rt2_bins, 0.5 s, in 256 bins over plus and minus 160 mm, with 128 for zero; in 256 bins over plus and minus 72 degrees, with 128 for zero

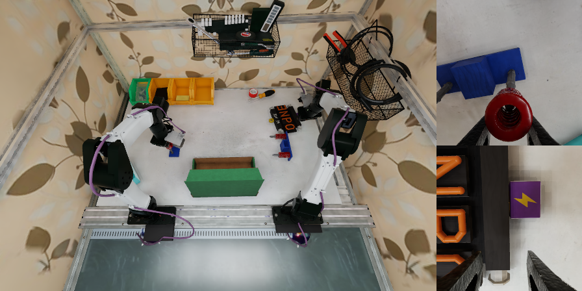R 478 -417 59, 30 3 -95, 15 -99 1, 34. L 305 257 115, 5 0 -100, -96 27 -4, 28. Camera -114 -4 840, 49 3 -87, 0 -100 -4

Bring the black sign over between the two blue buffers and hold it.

0 128 128 128 128 128 129 164 128 128 128 128 128 128 255
